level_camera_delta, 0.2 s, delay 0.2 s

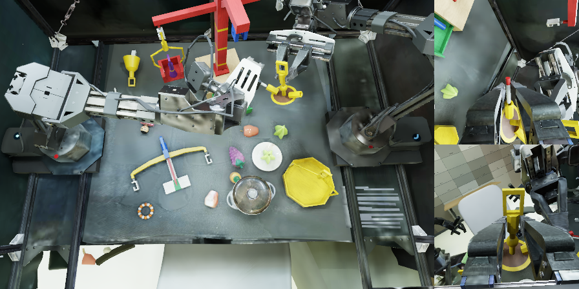R 144 497 311, -48 -11 -87, -84 33 43, 15. L 86 542 327, 37 59 72, 35 -81 48, 5. Camera 828, 0 96 29, 100 0 0

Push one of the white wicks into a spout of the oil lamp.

R500500500500500500485 L503500498500499500495
